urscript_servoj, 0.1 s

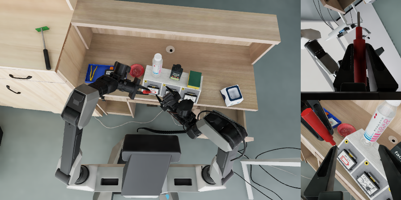R joints 38 111 -28 -75 -5 -20, 364 -79 250, 81 52 -25, 58 -78 25, 56. L joints -27 130 -94 16 -49 -92, 378 -5 222, -5 -86 -50, 79 -34 50, 15. Camera 54 -10 1018, 33 -1 -94, 0 -100 1
servoj([0.6664, 1.9409, -0.4951, -1.3013, -0.0914, -0.3436]) # right
rq_move(118) # right
servoj([-0.4776, 2.2745, -1.6464, 0.2848, -0.8502, -1.6022]) # left
rq_move(217) # left

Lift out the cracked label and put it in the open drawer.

servoj([0.6951, 1.9896, -0.4891, -1.3067, -0.2423, -0.2445]) # right
rq_move(102) # right
rq_move(255) # left
